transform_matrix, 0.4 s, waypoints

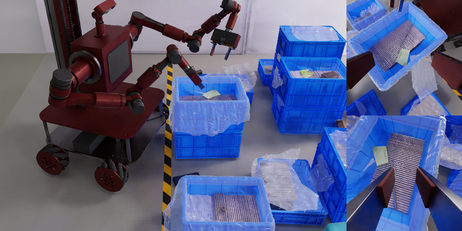R 509 140 486, 45 36 -82, 63 -78 0, 32. L 551 372 570, -17 -54 -83, -95 32 -1, 92. Camera 959 -1534 1463, -28 78 -56, 94 34 0
right matrix: 0.634 0.631 0.446 0.509 0.515 -0.776 0.365 0.140 0.576 -0.001 -0.817 0.486; gripper: 0.032
left matrix: -0.266 -0.949 -0.170 0.551 -0.782 0.316 -0.537 0.372 0.563 -0.010 -0.826 0.570; gripper: 0.092

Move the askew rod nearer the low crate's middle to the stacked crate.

right matrix: 0.636 0.628 0.448 0.510 0.513 -0.778 0.362 0.138 0.576 -0.001 -0.818 0.486
left matrix: -0.268 -0.948 -0.172 0.550 -0.782 0.318 -0.536 0.369 0.563 -0.009 -0.826 0.570
